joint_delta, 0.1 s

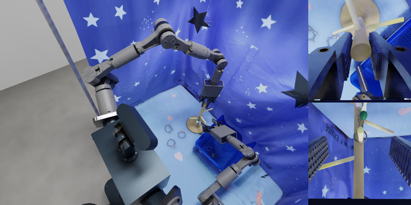R joints -65 114 108 -100 42 93 119, 481 28 182, 20 80 -56, -97 25 0, 67. L joints 151 -87 -110 -53 1 -61 108, 502 105 268, 0 0 -100, 79 -62 0, 19. Camera -81 -212 1117, 32 48 -82, 83 -56 0

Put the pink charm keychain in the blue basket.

R501502498499499501502499 L500499501497501500499494
